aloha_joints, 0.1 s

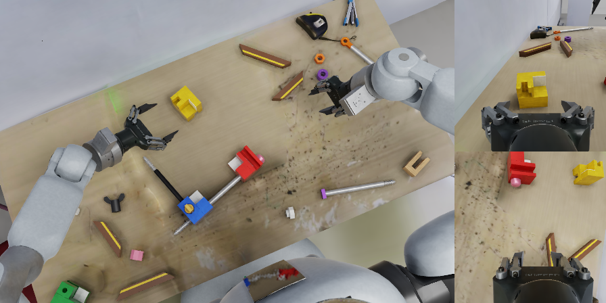R joints -53 15 -10 108 -10 -7 -50, 391 -317 138, 27 28 -92, 92 20 33, 49. L joints 18 -50 60 -62 -47 -13 33, 534 40 68, 25 -82 -52, -97 -25 -6, 92. Camera 145 41 1239, 20 -9 -98, -42 -91 0
[0.322, -0.875, 1.039, -1.082, -0.822, -0.223, 0.576, 0.90, -0.917, 0.269, -0.177, 1.892, -0.177, -0.121, -0.877, 0.48]

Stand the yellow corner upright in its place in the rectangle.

[0.338, -0.897, 1.032, -1.050, -0.845, -0.226, 0.574, 0.91, -0.917, 0.269, -0.177, 1.892, -0.177, -0.121, -0.877, 0.49]
